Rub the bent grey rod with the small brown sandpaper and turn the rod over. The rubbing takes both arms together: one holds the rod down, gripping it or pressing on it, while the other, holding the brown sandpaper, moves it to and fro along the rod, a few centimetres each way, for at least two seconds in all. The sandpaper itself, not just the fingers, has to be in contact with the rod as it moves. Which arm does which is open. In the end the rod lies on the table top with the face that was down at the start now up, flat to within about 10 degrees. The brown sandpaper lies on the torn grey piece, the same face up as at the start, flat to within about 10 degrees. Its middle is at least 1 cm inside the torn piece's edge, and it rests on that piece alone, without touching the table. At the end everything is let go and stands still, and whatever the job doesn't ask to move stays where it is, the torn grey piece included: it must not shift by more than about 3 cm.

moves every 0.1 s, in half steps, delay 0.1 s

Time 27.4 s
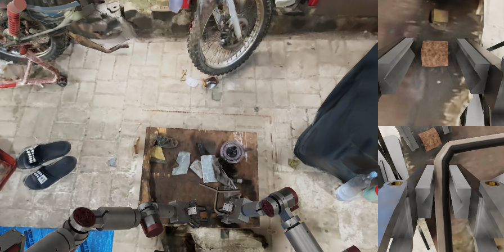C564 R529845315464593512533500595015e602764255 L513861316562578508513500401043e415747289

hold
hold
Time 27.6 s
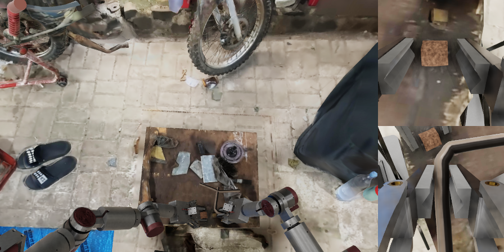C564 R529845315464593512533500595015e602764255 L513861316562578508513500401043e416747289

hold
L502504500
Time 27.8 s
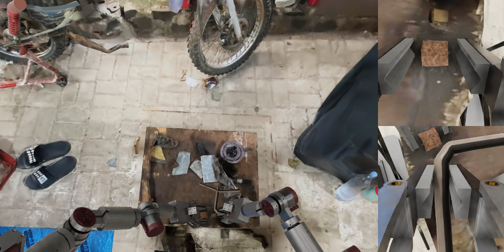C564 R529845315464593512533500595015e602764255 L513861316562578508513500401043e416747289

L504506500
L506504498498500498495
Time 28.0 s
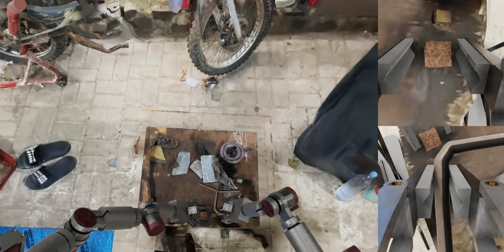C564 R529845315464593512533500595015e602764255 L513861317562578509513501401043e417747289

L504502496498498498495
L504500494496496498495
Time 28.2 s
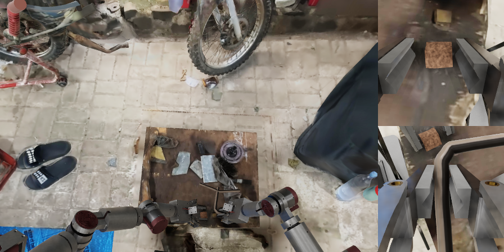C564 R529845315464593512533500595015e602764255 L513861317562578509513501401040e418747287

L500500498500500500495
L500500500500502500495
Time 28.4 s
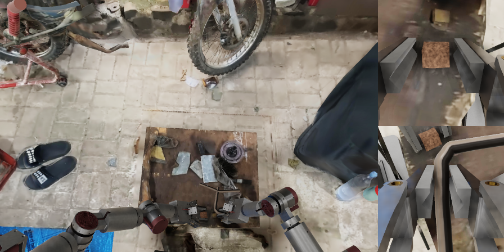C564 R529845315464593512533500595015e602764255 L514861316562578509514500401037e418748287

L500500500500502500495
L500500500498498500495
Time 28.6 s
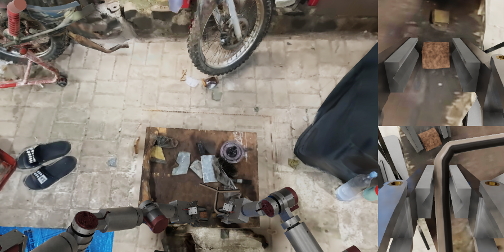C564 R529845315464593512533500595015e602764255 L514861316562578508513501401034e418748287

L500500498500500500495
L500500500502502500495
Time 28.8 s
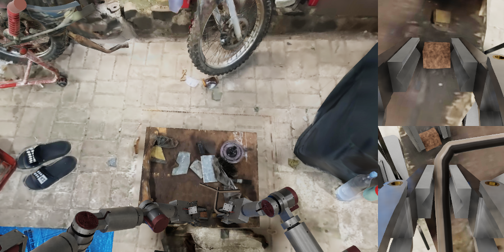C564 R529845315464593512533500595015e602764255 L514861316562578508514500401031e418747287

L500500500500500500495
L500500500500500500495
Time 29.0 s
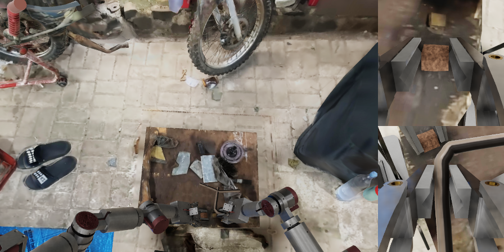C564 R529845315464593512533500595015e602764255 L514861316563578508513500401028e418747287

L500500500500500500495
L500500500500500500495
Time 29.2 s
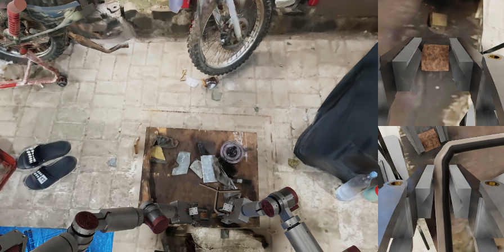C564 R529845315464593512533500595015e602764255 L514861316563578508513500401027e418747287

L496482504500502498508
L492476500500500500500
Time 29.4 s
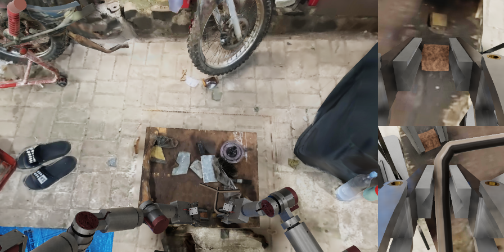C564 R529845315464593512533500595015e602764255 L515860315563577507513499401027e417747288

L482464509
L465456524508492502500e402546472
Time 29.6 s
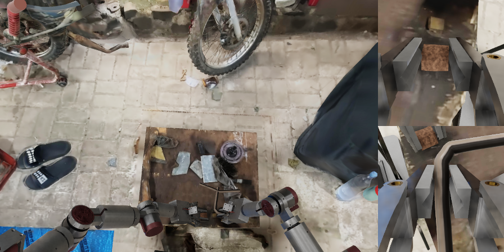C564 R529845315464593512533500595015e602764255 L514858315563577506514497401027e413747291

L445450547508476500500e391554454
L412460581508456500500e392556432
